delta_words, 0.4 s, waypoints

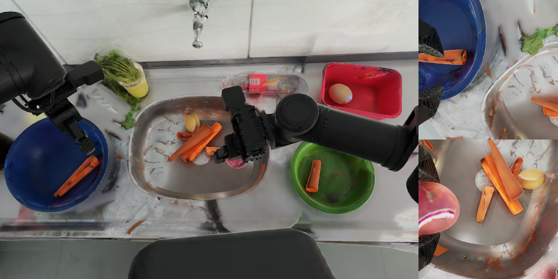R 30 797 238, -10 99 10, 96 7 27, 66. L -372 720 246, 1 96 -29, 73 -20 -65, 44. Camera 958, -5 94 34, 100 5 0

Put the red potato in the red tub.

R right 129 up 48 away 19 tipaway 1 ccw 7 tipright 3 close 41 L right 64 up 7 away 18 tipaway 4 cw 2 tipright 1 open 1
